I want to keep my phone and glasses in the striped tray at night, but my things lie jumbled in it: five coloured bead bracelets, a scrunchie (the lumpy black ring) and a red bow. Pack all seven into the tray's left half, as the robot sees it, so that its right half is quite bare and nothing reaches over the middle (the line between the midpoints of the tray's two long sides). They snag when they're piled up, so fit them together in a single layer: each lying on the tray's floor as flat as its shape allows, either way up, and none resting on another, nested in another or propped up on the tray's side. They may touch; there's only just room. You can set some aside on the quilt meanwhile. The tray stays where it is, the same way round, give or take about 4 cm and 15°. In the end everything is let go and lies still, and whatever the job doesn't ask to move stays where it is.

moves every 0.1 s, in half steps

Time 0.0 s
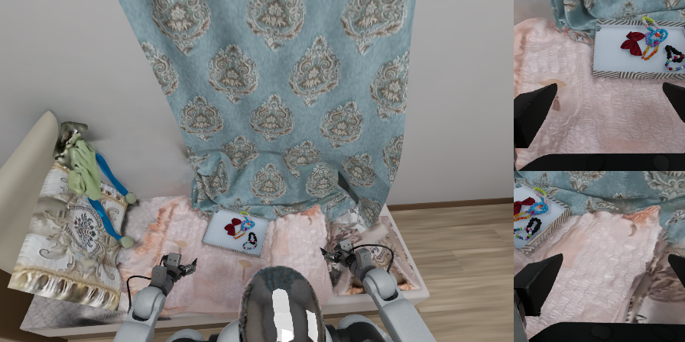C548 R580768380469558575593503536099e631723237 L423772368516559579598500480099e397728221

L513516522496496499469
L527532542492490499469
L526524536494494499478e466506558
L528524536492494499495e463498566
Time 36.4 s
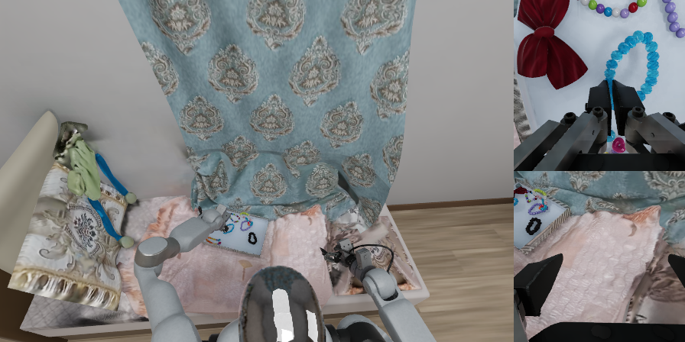C548 R580768380469558575593503536099e631723237 L453822428508594534589509455007e410707334

L476498495498490502500
L481500493496492501500
L483500494496490499500e503476510
L480502495498490500500e502470512
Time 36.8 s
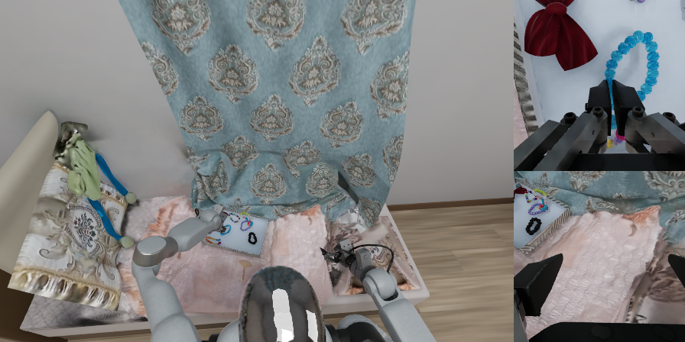C548 R580768380469558575593503536099e631723237 L449823426506595532592507462007e409705334

L476498499500494502500
L486498498500494500500
L484500498498492502500
L484500496498492502500e507476511
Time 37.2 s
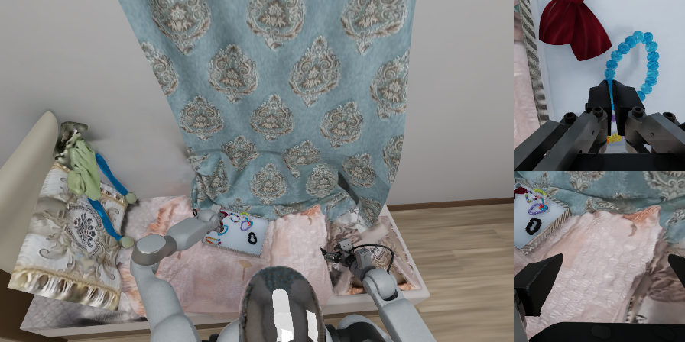C548 R580768380469558575593503536099e631723237 L446823425503595531594507467007e409703335

L486500498498494500500e508470513
L488498502
L498498504
hold
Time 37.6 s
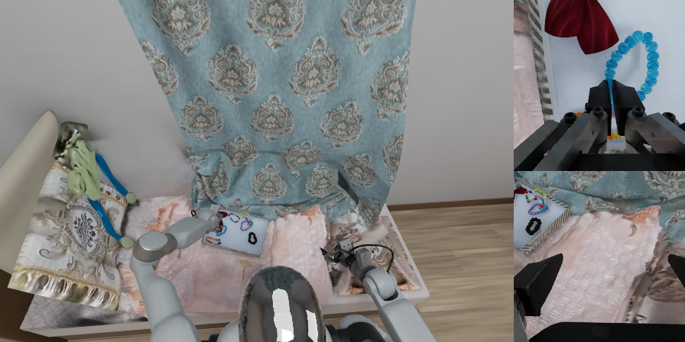C548 R580768380469558575593503536099e631723237 L444823425503595530595507469007e410701336

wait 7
L500508500502498500500
L502516500502496502500
L502520498500494502500
L504520499e519496512
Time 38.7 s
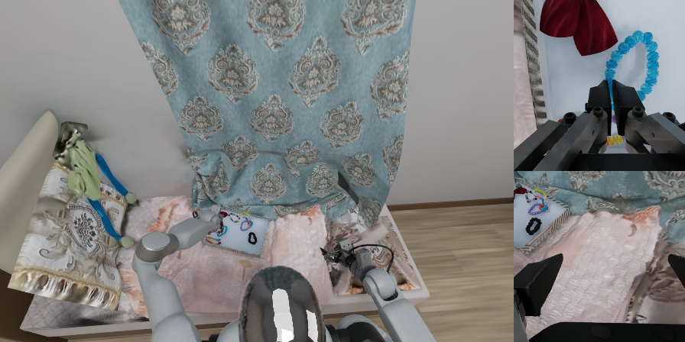C548 R580768380469558575593503536099e631723237 L445825425501595531596508471007e411702337

L498512500e516486514
L492508499
L496510503
L498514500
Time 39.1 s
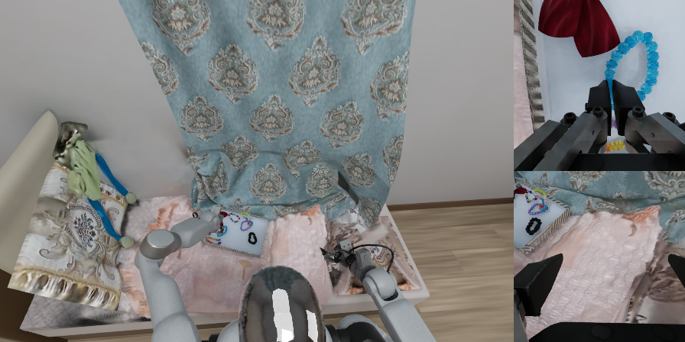C548 R580768380469558575593503536099e631723237 L445827426501595532596508472007e414700339

L498512498500500502514
L497508496500500502510e513488512
L500504498500500502506e513486510
hold
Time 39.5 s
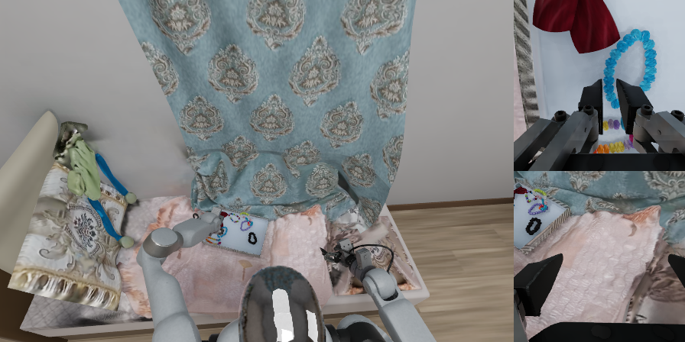C548 R580768380469558575593503536099e631723237 L445829426500595531596509472016e415699340

hold
hold
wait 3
L501472490
L505444480500498500500
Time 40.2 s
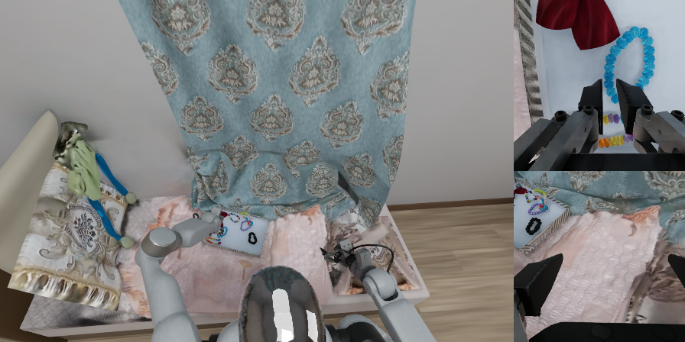C548 R580768380469558575593503536099e631723237 L444825424499595531596510473016e414698339

L537450481501492496509
L567474478501486494509
L576490475499486494507
L573496479499486496500e524498515
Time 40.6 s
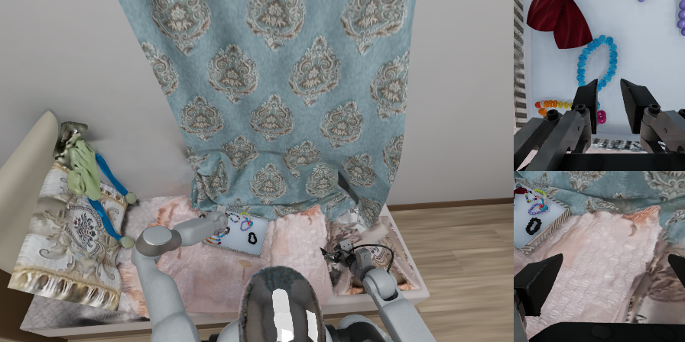C548 R580768380469558575593503536099e631723237 L453819422498595532598508481024e413695339

L573500481499484496500e530502518
L575500483499484496500
L572500487499484494500
L573504483499484496500
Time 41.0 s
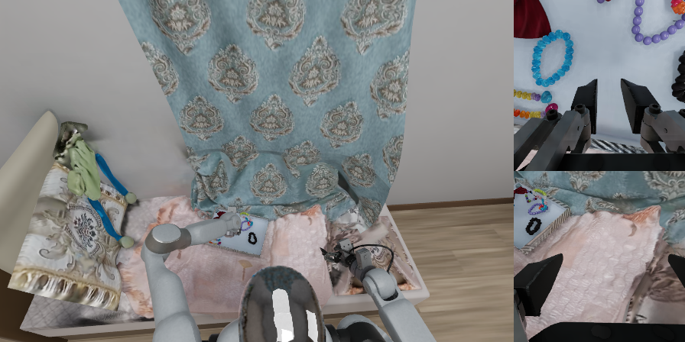C548 R580768380469558575593503536099e631723237 L469819419497595531600505496025e420697343

L573504483499482496500
L575502483499482494500
L573502483501482496500
L565502484501484496500e528540502
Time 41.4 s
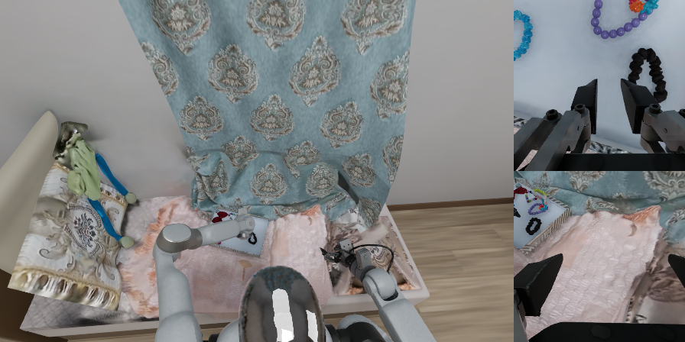C548 R580768380469558575593503536099e631723237 L483818416495595530600502509025e427701345

L544504487499492496500e513536496
L534504490498492498500
L531502494500490500500
L537502493501492496500
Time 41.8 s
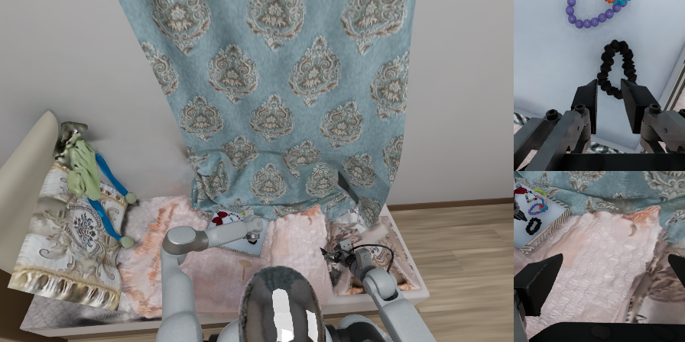C548 R580768380469558575593503536099e631723237 L490818414495595530599501514025e430705345

L527504493498494498500
L517504496498494500500e509524495
L519502496500494498500e505526495
L515504494
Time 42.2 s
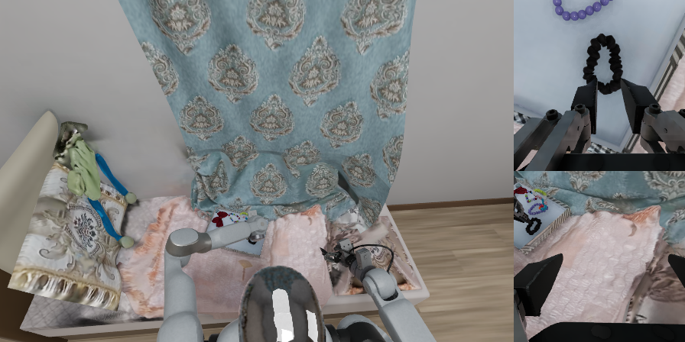C548 R580768380469558575593503536099e631723237 L495819413495595529598500519025e433709345

L515502496500496500500
L519500496500496498500
L515502496
L504504497
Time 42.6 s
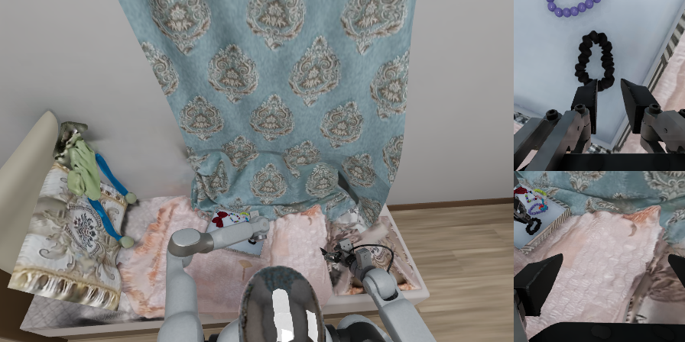C548 R580768380469558575593503536099e631723237 L497819413495595530598499520025e434710345

L502502496e501514496
Le501514496
L500504498
L498504500
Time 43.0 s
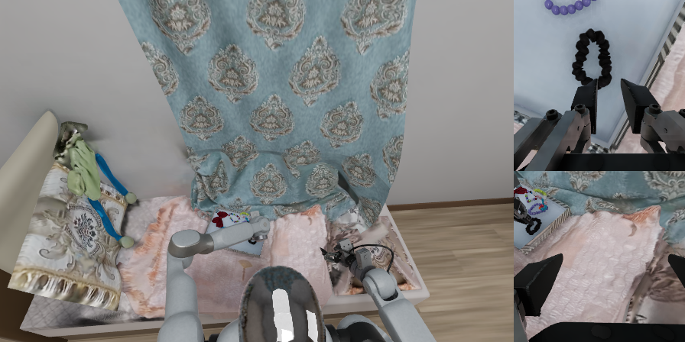C548 R580768380469558575593503536099e631723237 L498819413495595529598499521025e434711344

L498502498
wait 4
L497518506
L497532510
L497534510
L497526506
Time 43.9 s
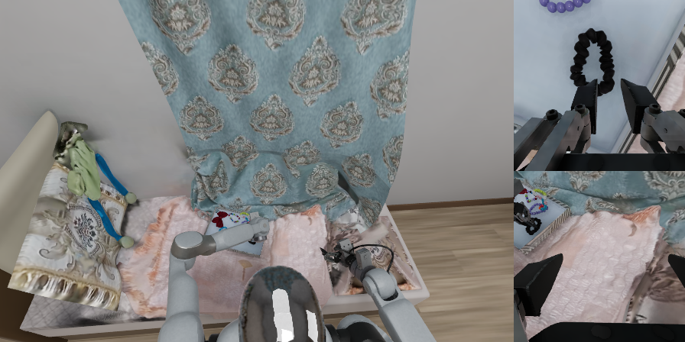C548 R580768380469558575593503536099e631723237 L497824414495595529598499521025e436714344

L499520506e509524493
L499518506e509526491
L502518502498498500500
L501510504
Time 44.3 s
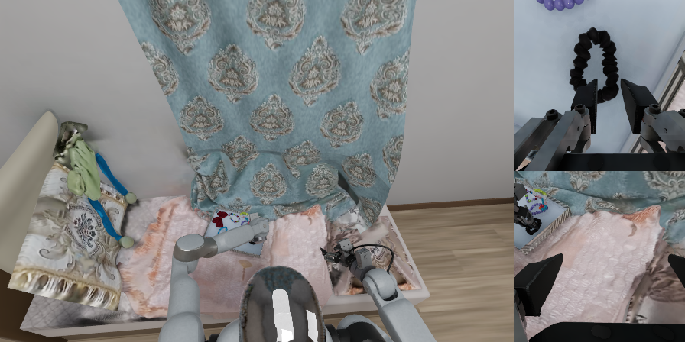C548 R580768380469558575593503536099e631723237 L497827415494596529598499521025e438717343

L501510504
L501514504
L501512504
L502504502500500500494
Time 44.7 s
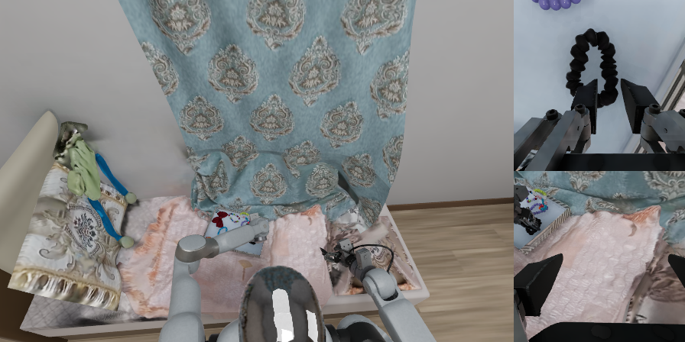C548 R580768380469558575593503536099e631723237 L497829416494596529598499522024e439719343

L502502500500500500494e497514494
L502502500500500500488e497514494
L502502498500500498489
L498500502500500500490
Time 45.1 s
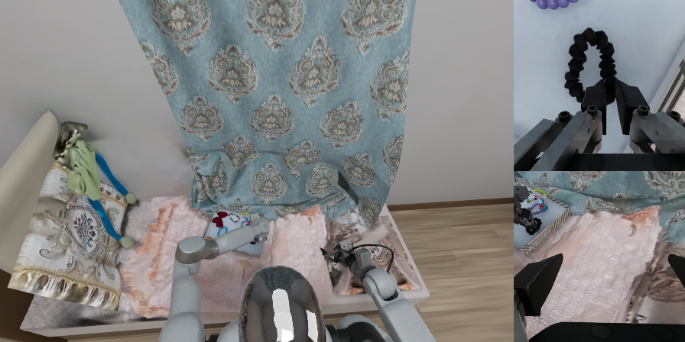C548 R580768380469558575593503536099e631723237 L497829416495596529598499521011e439720342

L498500500500500500493
L500500500500500500494
L502500500500500500495
L502500500500500500495
L502500500500500500495
L500482500500500500504
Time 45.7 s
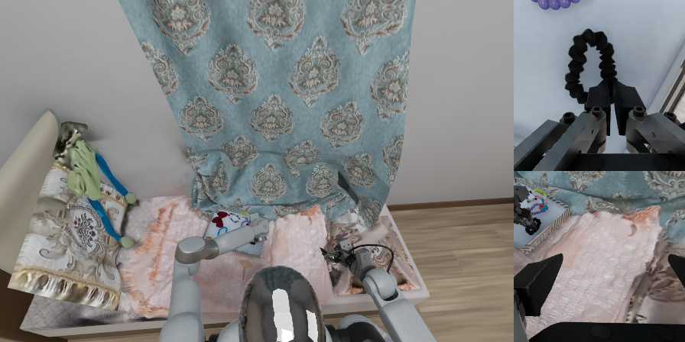C548 R580768380469558575593503536099e631723237 L497829416494596529598499521008e438720342

L500462498
L479454505
L454456510
L434474512498502500500e445494485
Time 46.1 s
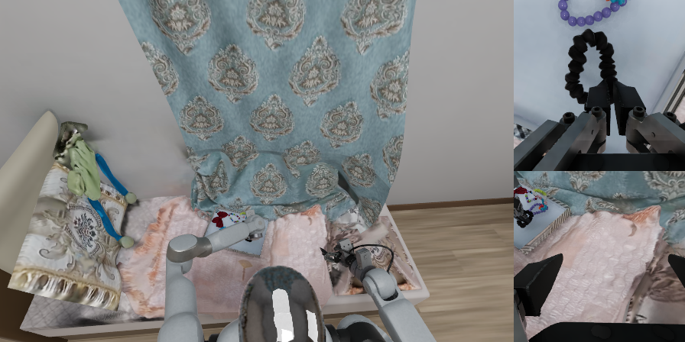C548 R580768380469558575593503536099e631723237 L490821417494596529598500521008e431716342

L434486514e450500481
L440496510498502498500
L438498508
L432494511498502498500
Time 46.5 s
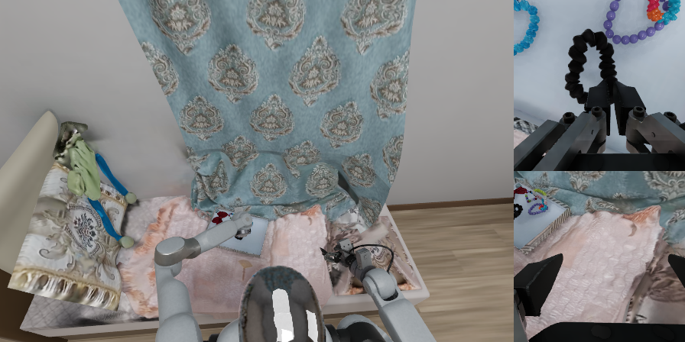C548 R580768380469558575593503536099e631723237 L477820419496596527598499519008e422715338

L434490514
L431492515500502500500
L432492513
L432492513500502500500
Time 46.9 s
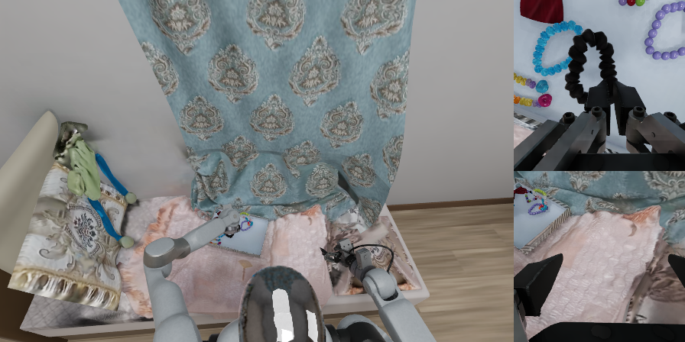C548 R580768380469558575593503536099e631723237 L464819421497596527598498518008e415712336

L430492515
L431494515498502500500
L434494514
L456494511
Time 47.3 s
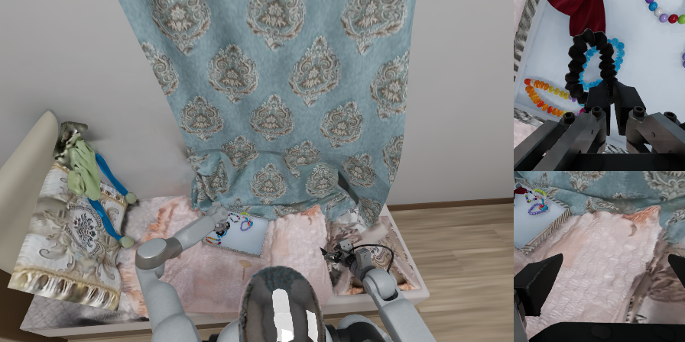C548 R580768380469558575593503536099e631723237 L451818423497597526599498517008e410709334

L465496508500500500500e492472503
L469496508e493470507
L462492511
L469494508500500500500
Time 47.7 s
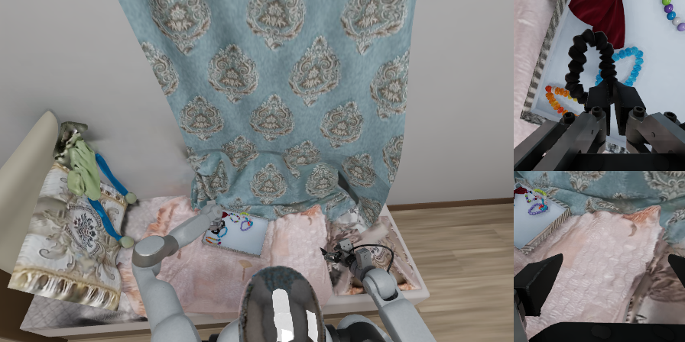C548 R580768380469558575593503536099e631723237 L445818424498597526599498516008e409705334

L477498505
L479498505e499476506
L481496504e501472508
L481494506500502500500
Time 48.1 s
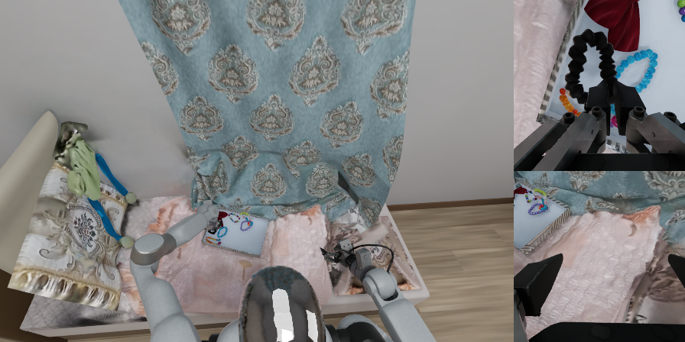C548 R580768380469558575593503536099e631723237 L442817425498597525599498515008e408702335

L487496506
L483498504
L487498504e503484506
L494498503e503486506
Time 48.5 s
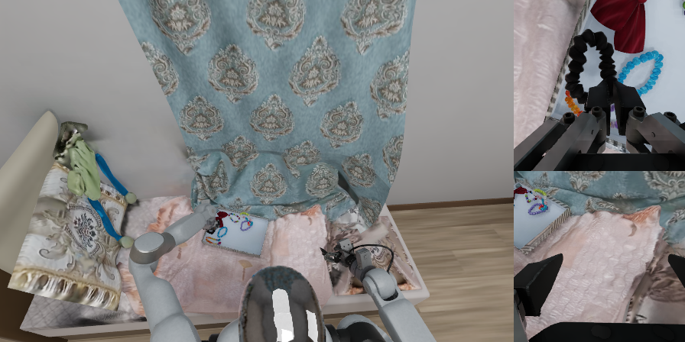C548 R580768380469558575593503536099e631723237 L439818425499597525599498515008e408701335

L498496504
L504496502
L502498502
L502498502
L502496502
L502498502
L502498502
L502496502
L502498502
L501498504
L501496504
L502498502
L502498502
L502498502
L502498502
L502498502
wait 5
L502514502500502500500
L502530502502504502500
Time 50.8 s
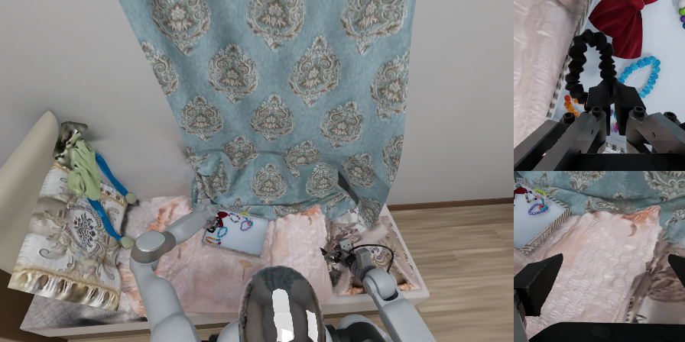C548 R580768380469558575593503536099e631723237 L440818427499597526599497514008e409701336

L498526498
L497526492
L498524500e515498510
L498526498e519496512
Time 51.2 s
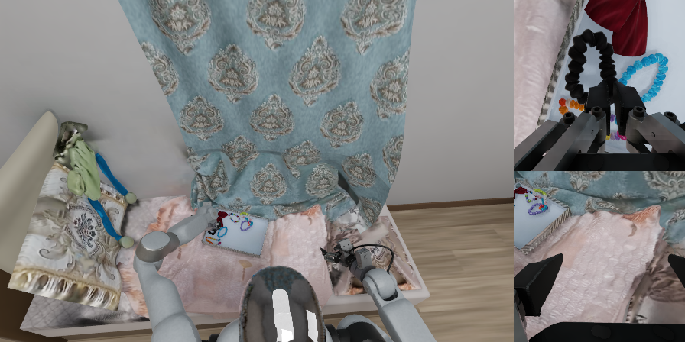C548 R580768380469558575593503536099e631723237 L440823426499597526599498513008e412702337

L494522497
L494512503
L496514501
L499520496
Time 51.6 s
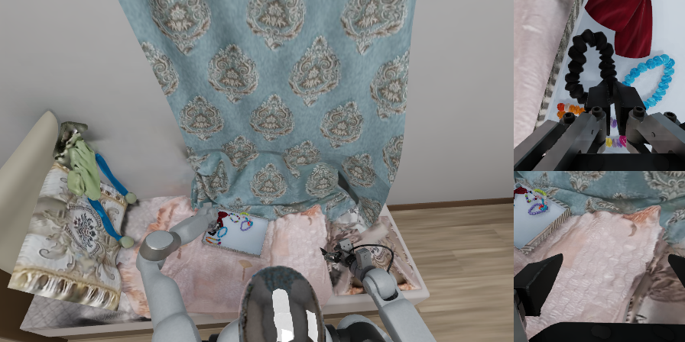C548 R580768380469558575593503536099e631723237 L440826427499596526599498513008e414703338

L497520496
L496514498e511494509
L496508498500500500514e511488509
L496502499500502502510
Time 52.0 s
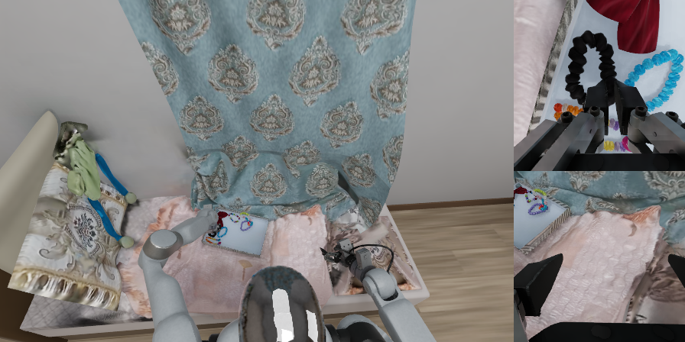C548 R580768380469558575593503536099e631723237 L440828426499597526599498513014e416703339

L498500502500500500506
hold
L498502498
L499502496
L499502496
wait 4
L503474492
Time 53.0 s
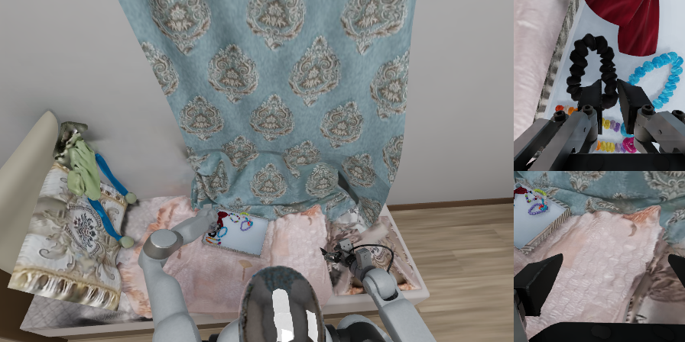C548 R580768380469558575593503536099e631723237 L439828426499597526599498513017e415702339

L505444489
L535446507506496499500
L566468521510492499500
L571488513506494499500
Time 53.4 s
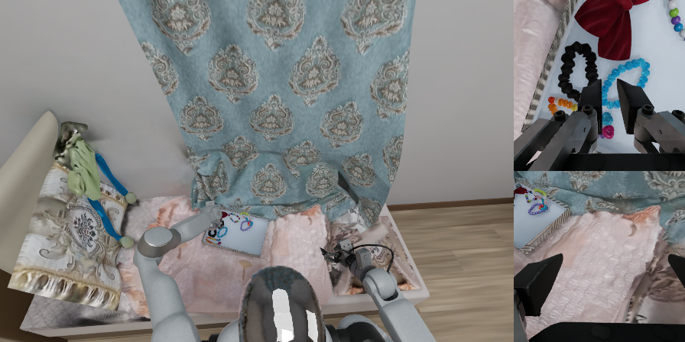C548 R580768380469558575593503536099e631723237 L446819428497595530598497518017e414698339

L568492517508492499500
L563498524510490499500
L570502523508492499500
L570500523508492499500
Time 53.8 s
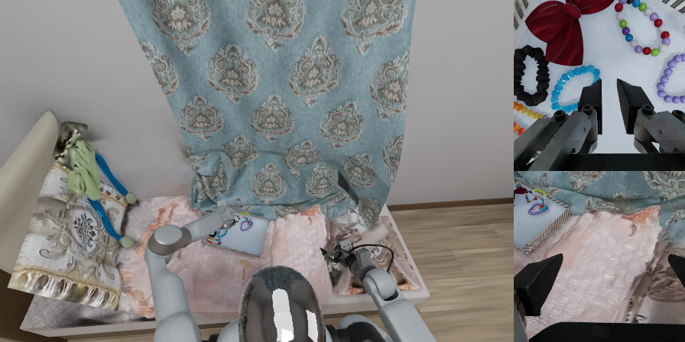C548 R580768380469558575593503536099e631723237 L460818432496593536597496524017e421700342

L563498528508488499500
L563498526508490499500e539536509
L563498526510490499507e542540505
L561500526508488499507
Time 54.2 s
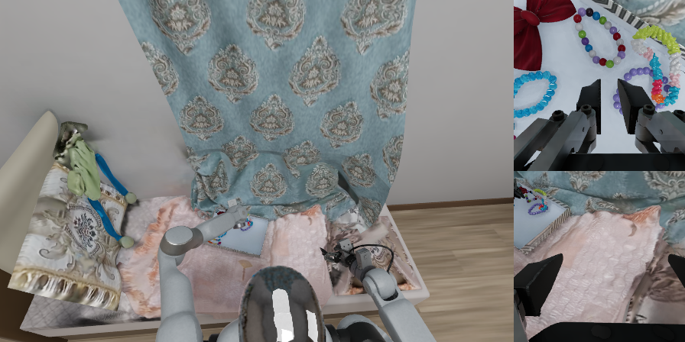C548 R580768380469558575593503536099e631723237 L473817437493591541595493531021e429706345

L559500524508490499505
L536498519506494499500
L525502513504496501495
L525500513504494501495e526526499
